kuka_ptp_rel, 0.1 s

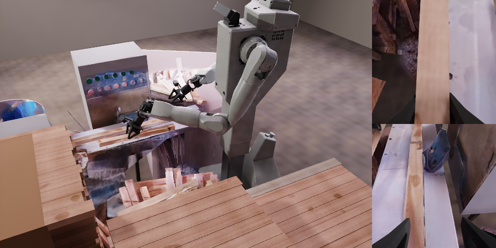R joints 33 -37 14 134 -38 -26 -35, 389 -214 128, 86 4 -51, 5 -100 1, 56. L joints 28 6 -37 -75 63 41 -59, 718 10 63, 61 8 -79, 12 -99 0, 32. Torso joints -237. Base. Head 3 58. Camera 866 1635 1240, -25 -79 -56, -95 30 0

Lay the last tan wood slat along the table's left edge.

R: GRIP(56.5)
L: PTP_REL {A1 0.51, A2 -2.91, A3 0.19, A4 3.09, A5 -2.03, A6 -0.67, A7 0.00}
L: GRIP(0.0)
